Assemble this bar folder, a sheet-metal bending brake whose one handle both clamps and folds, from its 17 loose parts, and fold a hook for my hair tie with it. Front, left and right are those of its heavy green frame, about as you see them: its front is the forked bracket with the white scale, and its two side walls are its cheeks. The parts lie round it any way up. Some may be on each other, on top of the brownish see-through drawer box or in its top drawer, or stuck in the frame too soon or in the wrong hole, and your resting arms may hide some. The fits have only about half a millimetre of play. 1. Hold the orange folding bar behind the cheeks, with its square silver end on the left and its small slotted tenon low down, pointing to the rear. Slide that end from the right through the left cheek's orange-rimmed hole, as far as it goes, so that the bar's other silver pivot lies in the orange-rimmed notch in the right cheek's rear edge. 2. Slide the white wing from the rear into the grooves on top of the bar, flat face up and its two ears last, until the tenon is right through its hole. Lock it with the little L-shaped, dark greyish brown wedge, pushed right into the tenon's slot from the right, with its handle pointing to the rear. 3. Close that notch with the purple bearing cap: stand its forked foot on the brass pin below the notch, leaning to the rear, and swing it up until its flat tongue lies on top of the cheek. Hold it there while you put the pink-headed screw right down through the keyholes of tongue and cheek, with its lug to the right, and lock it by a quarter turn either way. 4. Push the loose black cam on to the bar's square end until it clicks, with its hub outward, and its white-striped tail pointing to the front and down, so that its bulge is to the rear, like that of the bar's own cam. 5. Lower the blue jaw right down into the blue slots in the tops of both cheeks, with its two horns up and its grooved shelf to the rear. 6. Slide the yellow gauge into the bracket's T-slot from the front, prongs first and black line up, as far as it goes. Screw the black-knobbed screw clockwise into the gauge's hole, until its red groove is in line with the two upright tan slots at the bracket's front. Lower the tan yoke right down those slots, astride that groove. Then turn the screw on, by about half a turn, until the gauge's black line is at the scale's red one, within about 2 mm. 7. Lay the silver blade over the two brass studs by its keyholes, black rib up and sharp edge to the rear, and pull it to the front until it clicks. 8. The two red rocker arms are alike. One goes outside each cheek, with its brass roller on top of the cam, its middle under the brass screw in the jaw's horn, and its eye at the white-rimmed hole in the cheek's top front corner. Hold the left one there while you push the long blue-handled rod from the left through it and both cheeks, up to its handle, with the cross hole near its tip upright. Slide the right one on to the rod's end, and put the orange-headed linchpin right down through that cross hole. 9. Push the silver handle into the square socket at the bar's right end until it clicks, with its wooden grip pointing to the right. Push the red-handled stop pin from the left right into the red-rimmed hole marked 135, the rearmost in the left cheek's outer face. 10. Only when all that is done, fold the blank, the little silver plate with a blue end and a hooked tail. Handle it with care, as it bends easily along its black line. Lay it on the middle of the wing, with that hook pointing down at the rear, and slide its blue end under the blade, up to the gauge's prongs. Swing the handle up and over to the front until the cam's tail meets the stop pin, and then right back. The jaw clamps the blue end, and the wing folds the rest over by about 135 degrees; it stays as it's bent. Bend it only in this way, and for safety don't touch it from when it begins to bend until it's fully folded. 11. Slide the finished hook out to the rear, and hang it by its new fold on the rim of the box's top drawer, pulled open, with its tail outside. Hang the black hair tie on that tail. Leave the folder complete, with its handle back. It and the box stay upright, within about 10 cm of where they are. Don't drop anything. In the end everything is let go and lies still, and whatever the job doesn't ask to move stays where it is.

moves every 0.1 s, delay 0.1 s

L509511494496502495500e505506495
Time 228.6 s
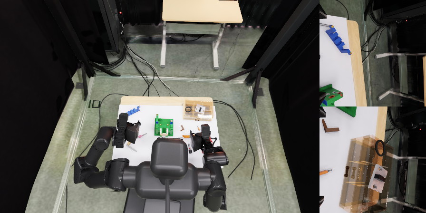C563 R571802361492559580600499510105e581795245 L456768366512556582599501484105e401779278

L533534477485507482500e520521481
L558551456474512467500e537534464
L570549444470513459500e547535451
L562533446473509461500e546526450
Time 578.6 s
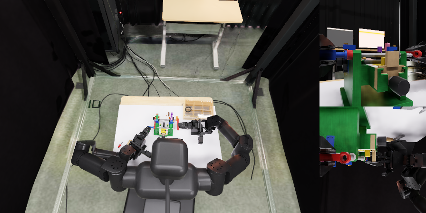C563 R537804367400500506500400499011e620759308 L485805364555500583500600500018e391754303

hold
R498500501
R496501501
R494502501
R494502501501500501490
R496502500
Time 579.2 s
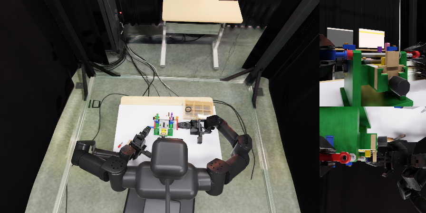C563 R535804368400500506500400499011e620760309 L485805364555500583500600500018e391754303

R498502500
R498501500
R498500500
R497500499
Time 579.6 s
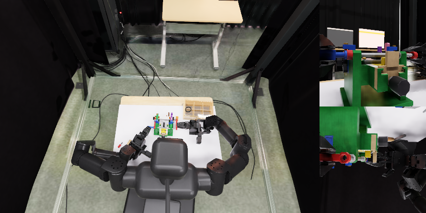C563 R534805368400499506500400498011e619761309 L485805364555500583500600500018e391754303

R496500499
R496500499
R496500499
R496500499
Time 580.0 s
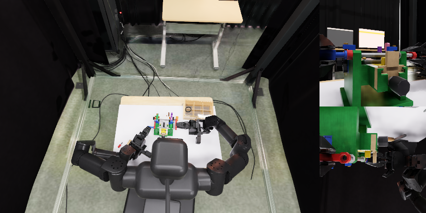C563 R533805368400500506500400498011e619761309 L485805364555500583500600500018e391754303

R496500500
R496500500
R496500500
R495500500
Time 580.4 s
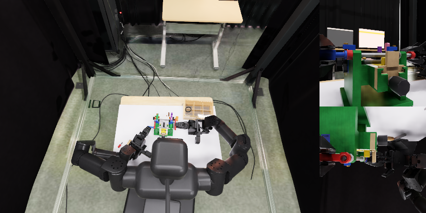C563 R532805368400499506501400499011e618761309 L485805364555500583500600500018e391754303

R494500500
R493500500
R495500500
R495500500
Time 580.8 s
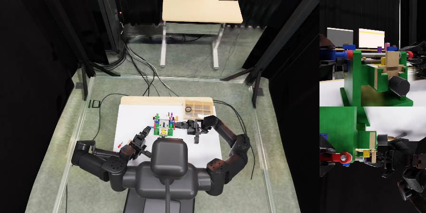C563 R530805368400499506501400499011e618762310 L485805364555500583500600500018e391754303

R495500500
R493500500
R496500500
R498500500
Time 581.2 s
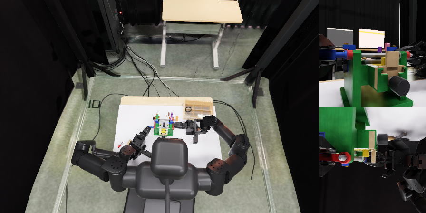C563 R528805368400499506500400499011e617762310 L485805364555500583500600500018e391754303

hold
hold
R499500500500500500514
R499500500500500500506
hold
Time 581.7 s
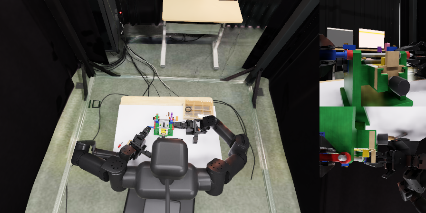C563 R528805368400499506500400499015e617762310 L485805364555500583500600500018e391754303

hold
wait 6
R505500500
R509500500
R519498500498502500500
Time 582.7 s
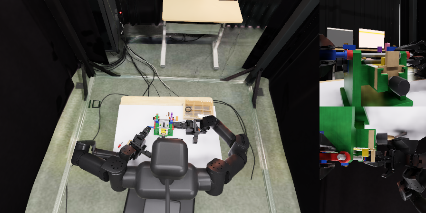C563 R529805368400499506501400499017e618762309 L485805364555500583500600500018e391754303

R525494500496504501500
R532487497492508503508
R534482494488510505508
R536485491486511505506
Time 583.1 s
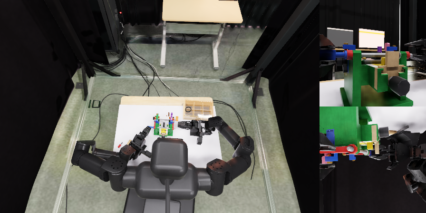C563 R538800368401496514505400507021e623759305 L485805364555500583500600500018e391754303

R535489490485511505500
R523496492491507503500
R523501492491507503500
R528500491487510505500
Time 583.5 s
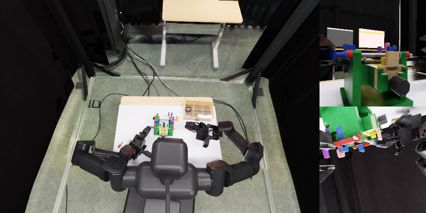C563 R550795365404492528514403522024e631754295 L485805364555500583500600500018e391754303

R535506489484512504500
R533510488484511505500
R530513489485511505500
R528515490484512505500
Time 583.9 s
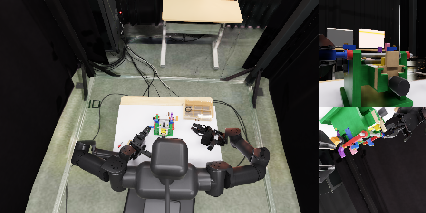C563 R562796362411492545527411538024e636750287 L485805364555500583500600500018e391754303

R525518491484512505500
R523520491484511505500
R520521493484511505500
R518521494485512506500
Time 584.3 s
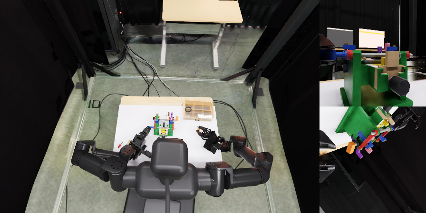C563 R572802360421496561542424550024e638748281 L485805364555500583500600500018e391754303

R515521495485512506500
R513522496484511505500
R511520497484511505500
R509519497485512506500
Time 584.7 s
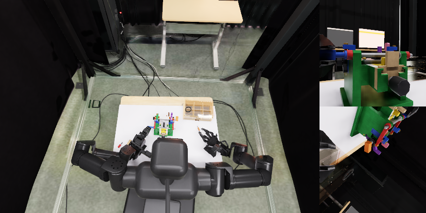C563 R579810360434505575559442556024e639747277 L485805364555500583500600500018e391754303

R507518497485512506500
R506517497485511506500
R505514498485511506500
R503513498486510505500
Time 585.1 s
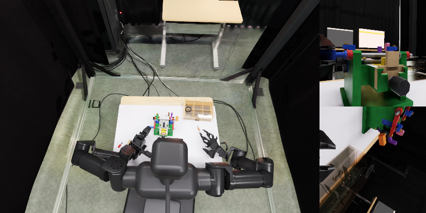C563 R582816360446515583572458555024e639745275 L485805364555500583500600500018e391754303

R501508497491506503500
R501506498491506503500
R503507500489508504500
R501505499491507504500
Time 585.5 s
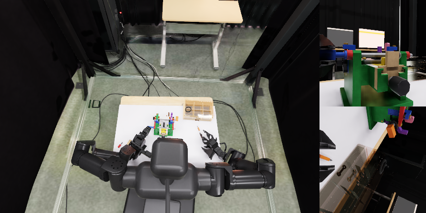C563 R583820361456527586582472551024e640743274 L485805364555500583500600500018e391754303

R500505499490508504500
R502507500487511505500
R500502499492506504500
R499500500492506504500
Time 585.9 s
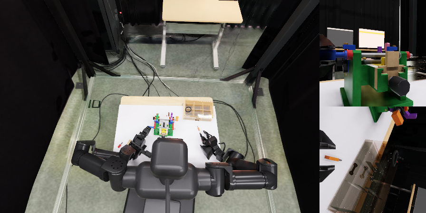C563 R583822360463536586588485544024e641740273 L485805364555500583500600500018e391754303

R502503501488510505500
R499500501488510505500
R499497502489509504500
R500496502494505502500
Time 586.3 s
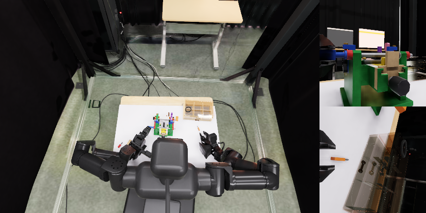C563 R584824360472548583594497534024e641738272 L485805364555500583500600500018e391754303

R499495502
hold
hold
R502500501
R502500501
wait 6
R497505509
R495510516
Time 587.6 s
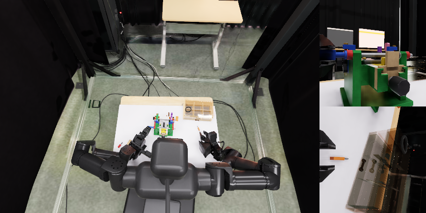C563 R584824361474551582595498531024e641738273 L485805364555500583500600500018e391754303

R493508516
R494506514
R495505512
R495505511
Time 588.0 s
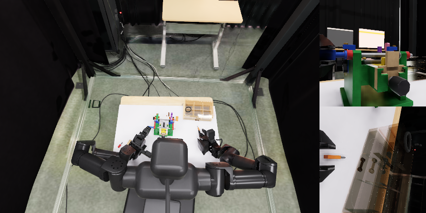C563 R582827366474550582595498532024e640742275 L485805364555500583500600500018e391754303

R496504509
R496503507
R496502507
R496502507
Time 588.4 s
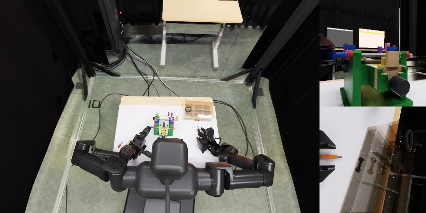C563 R581829369474550582595498532024e639744277 L485805364555500583500600500018e391754303

R496502506
R496502505
R497502504
R497501503
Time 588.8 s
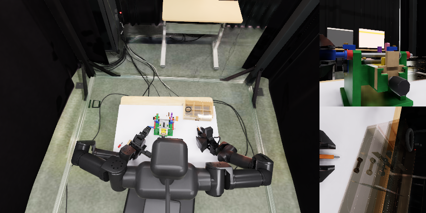C563 R581830371473550582595498532024e639746278 L485805364555500583500600500018e391754303

R498500502
R498500502501500501475
R498500501501500501475
R498501500500500501485
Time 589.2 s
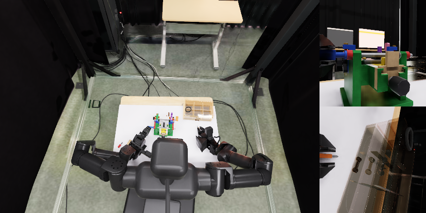C563 R581830372473549583595498531011e639746279 L485805364555500583500600500018e391754303

R498501499499499500495
R498501499499499500495
R498501499500500500495
R498501499
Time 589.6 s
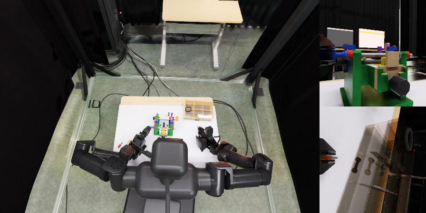C563 R581830372473549583595498532006e638747279 L485805364555500583500600500018e391754303

R498501499
R497501499
R497501499
R497501499
R498501499
R498501499
R498501499
R498501499
R498501499
R499501499
R499501499
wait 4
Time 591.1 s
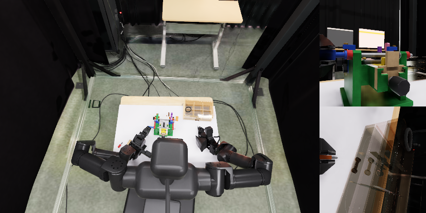C563 R580830372473549583595499532006e638747279 L485805364555500583500600500018e391754303

R499496499
R499492499
R498484499500498499494
R498476501501497497494
R491472501502493492494
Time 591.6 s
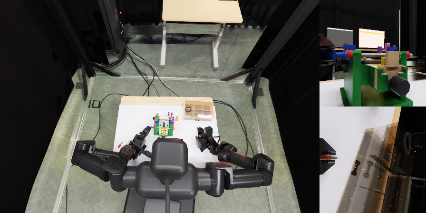C563 R579827371472551582594498534006e639744278 L485805364555500583500600500018e391754303

R485472500503489488494
R481472500504487487494
R481472499504486487494
R480474498503486487494
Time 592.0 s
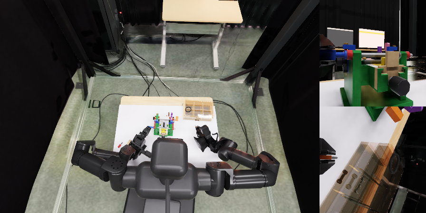C563 R573819369468554578586482548006e641738277 L485805364555500583500600500018e391754303

R480475499503486487494
R479476499504486487494
R480477499504486486494
R480479498503486486494
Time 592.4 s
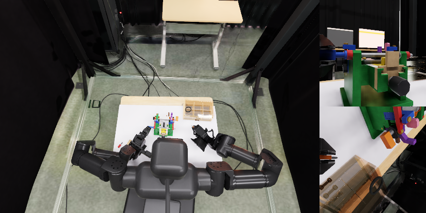C563 R565811367464560571567463565006e641735279 L485805364555500583500600500018e391754303

R478479499504486487494
R478480499504486487494
R478481498504486487494
R478481499504486487494
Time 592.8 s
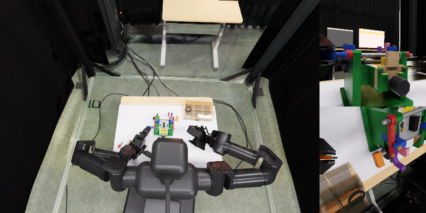C563 R557806365464566566544450575006e640736283 L485805364555500583500600500018e391754303

R479483498503486487494
R480483499503486488494
R480485498504485488494
R481487497504485487494
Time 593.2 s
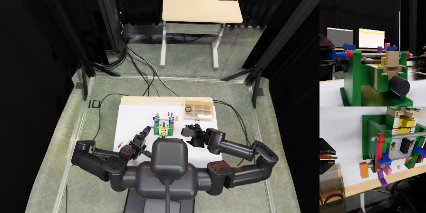C563 R551801364464571561521443579006e638739290 L485805364555500583500600500018e391754303

R482489496503486487494
R482489497503486487494
R483490497503486486494
R484491496503486486494
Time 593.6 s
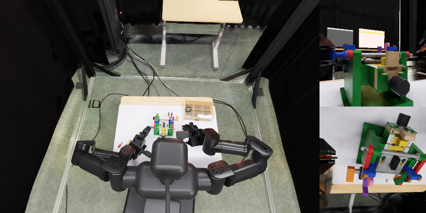C563 R545798363467576556493439579006e634739299 L485805364555500583500600500018e391754303

R484491497502485487494
R486492497502485486494
R488492500504486486494
R489494499503486486494
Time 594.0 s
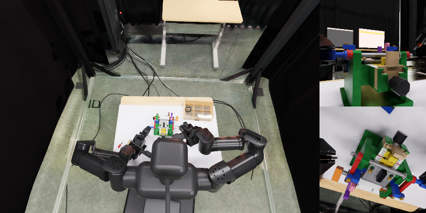C563 R538796361472581551462442572006e628733311 L485805364555500583500600500018e391754303

R490495499503486486494
R491494501503486486494
R491495500503486485494
R492495501504486486494
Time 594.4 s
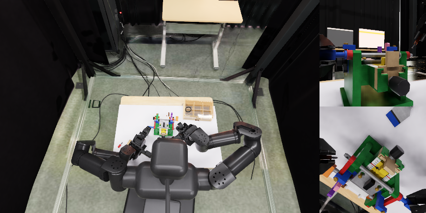C563 R535795359478585548441449563006e623726318 L485805364555500583500600500018e391754303

R492496501503485486494
R494497501503486486494
R494497502503487486494
R497498502502492491494
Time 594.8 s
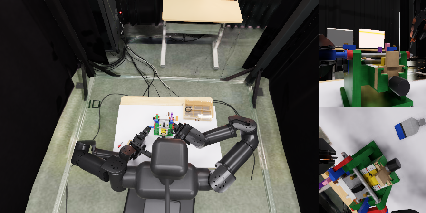C563 R532794359486587547420462547006e616717325 L485805364555500583500600500018e391754303

R497497503503491492494
R497499501502488488494
R496499501503486486494
R496497502503486486494
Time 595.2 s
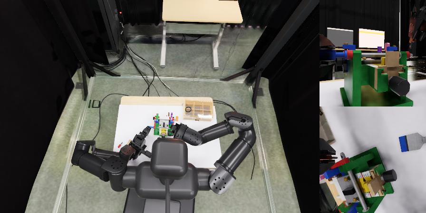C563 R530794358492588547409474533006e610711328 L485805364555500583500600500018e391754303

R498498502503486486494
R498498503503486486494
R500498503503488487494
R500497503503490489494
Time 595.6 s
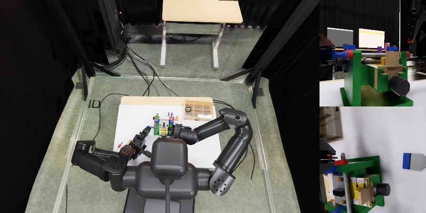C563 R529795358501587549401494512006e603704331 L485805364555500583500600500018e391754303

R500498502502494494494
R500498502
hold
hold
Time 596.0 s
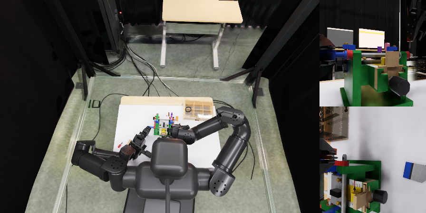C563 R530794358503586550400500507006e600701332 L485805364555500583500600500018e391754303

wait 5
R500503500
R500505500
R500505500
R499505499
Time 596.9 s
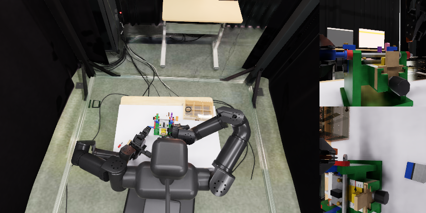C563 R530795359503586551400500507006e599702332 L485805364555500583500600500018e391754303

R499506499
R499506499
R500504499
R499503499
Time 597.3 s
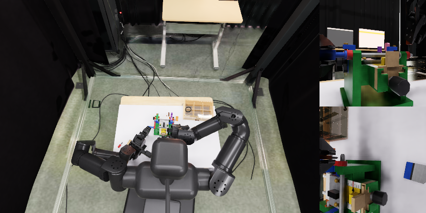C563 R530796359503586551400500507006e599703333 L485805364555500583500600500018e391754303

R499504499
R499504499
R500504498
R500504499
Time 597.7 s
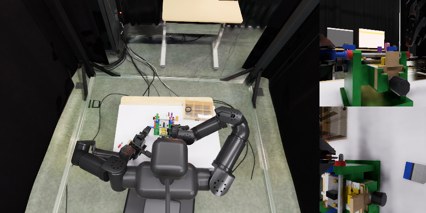C563 R530797359503586551400500507006e599703333 L485805364555500583500600500018e391754303

R499505498
R499505498
R500506498
R500506497
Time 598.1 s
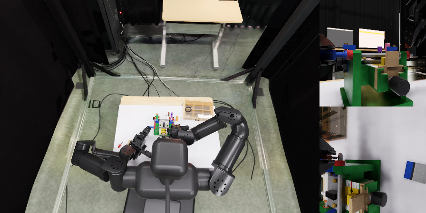C563 R529798360503586551400499507006e598704334 L485805364555500583500600500018e391754303

R500506497
R500507496
R500509496
R500510496
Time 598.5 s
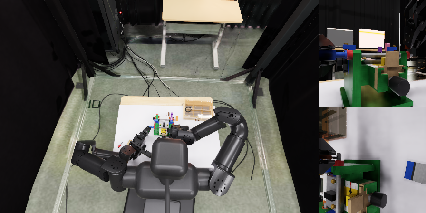C563 R529800360503586552400499507006e598705334 L485805364555500583500600500018e391754303

R500509495
R500506495
R500505495
R500504495
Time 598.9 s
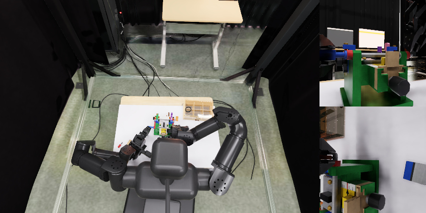C563 R530801360503586552400499507006e597706335 L485805364555500583500600500018e391754303

R500504495
R500503495
R500503495
R500503496
R500503496
R500504495
R500505494
R500504494
R500503495
R500503495
R500503495
R500503495
R500503495
R500503495
R500503495
R500501497
R500498499
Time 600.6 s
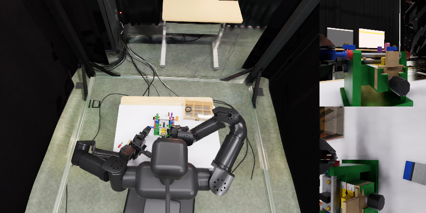C563 R529802360503586552400499507006e597706335 L485805364555500583500600500018e391754303

R500493499
R500489499
R499487499
R499487498
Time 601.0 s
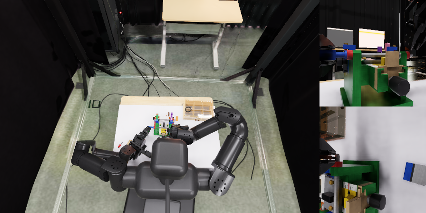C563 R530799360503586550400500507006e598704334 L485805364555500583500600500018e391754303

R499491496
R499494495
R499498497
R499500500
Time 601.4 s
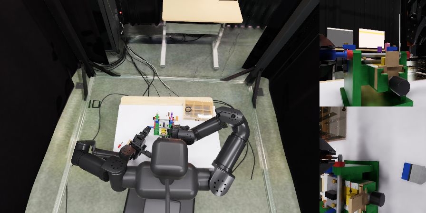C563 R530797358503586550400500506006e599703333 L485805364555500583500600500018e391754303

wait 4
R499499500
R498499500
R498500500
hold
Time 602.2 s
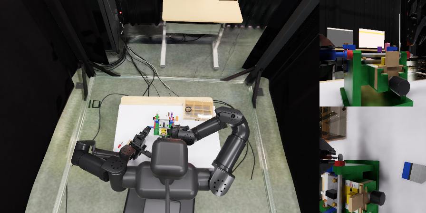C563 R529797358503586550400500506006e599703333 L485805364555500583500600500018e391754303

R500501501
hold
R500501500
R500502500
R500502500
R500502500
R500503501
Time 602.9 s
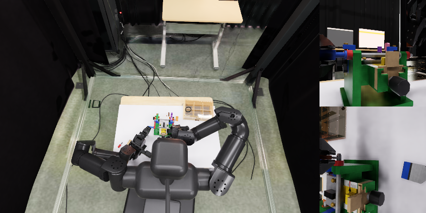C563 R529798358503586550400500506006e599704333 L485805364555500583500600500018e391754303

R501504501
R501503500
hold
hold
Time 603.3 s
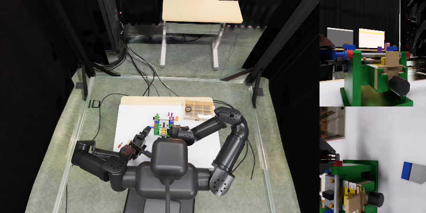C563 R529799359503586551400499506006e598705334 L485805364555500583500600500018e391754303

hold
R500503500
R500505500
R500506500
R500506500
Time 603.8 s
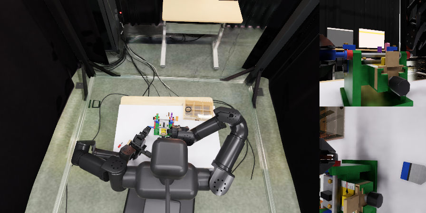C563 R529800359503586551400500506006e598705334 L485805364555500583500600500018e391754303

R500506500
R500506500
R500504500
R501502500
